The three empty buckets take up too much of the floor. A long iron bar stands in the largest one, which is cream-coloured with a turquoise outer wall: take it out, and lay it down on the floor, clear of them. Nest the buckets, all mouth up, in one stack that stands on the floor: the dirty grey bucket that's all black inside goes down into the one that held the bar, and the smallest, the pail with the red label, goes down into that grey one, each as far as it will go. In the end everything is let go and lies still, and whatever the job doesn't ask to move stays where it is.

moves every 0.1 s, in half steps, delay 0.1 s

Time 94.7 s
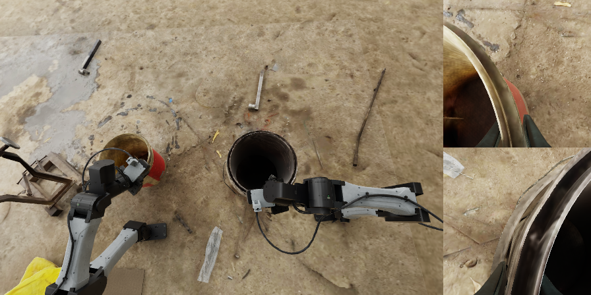C569 R519686272449586511487480597017 L410692297531578554573517434014

R500522488492498501490
R500522488492498499490
R500522488492496499490
R498520490492496497490
R498520488492496497490
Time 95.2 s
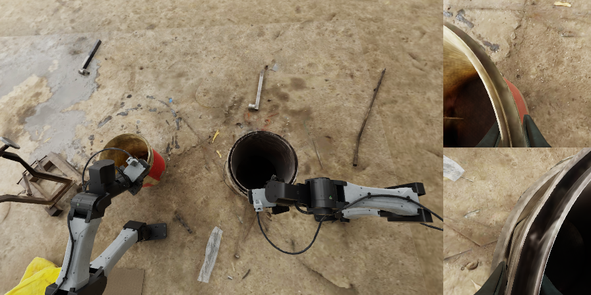C569 R519686272448585511489480597018 L410692297531578554573517434014

R498522488492496497490
R498520490492496497490
R498520490492496497490
R496520489492496497490
R495520491492498497490
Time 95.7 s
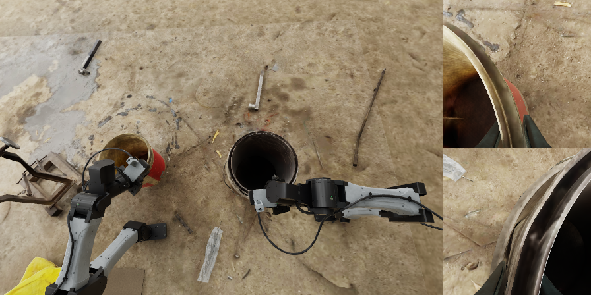C569 R520686272447584510488480597018 L410692297531578554573517434014

R495520491492498497490
R495520491493500495490
R495520493492500497490
R495520493492500497490
R495520493493500495490
R493520493493500495490
R493520493493502495490
R493520493493502495514 L515496492500506502490
R493520493493502495509 L529492484500512502490
